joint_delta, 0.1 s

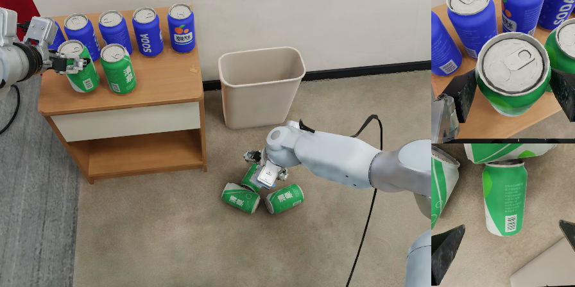R joints 9 56 -84 64 -19 4 -37, 591 -232 123, 30 4 -95, 60 77 22, 94. L joints 114 53 -61 -80 -122 20 7, 726 204 559, 65 -34 -68, -46 -89 0, 66. Camera 86 1 1193, 50 -9 -86, -17 -98 0

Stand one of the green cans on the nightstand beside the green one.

R497498498499499502500499 L498500498502499498500459
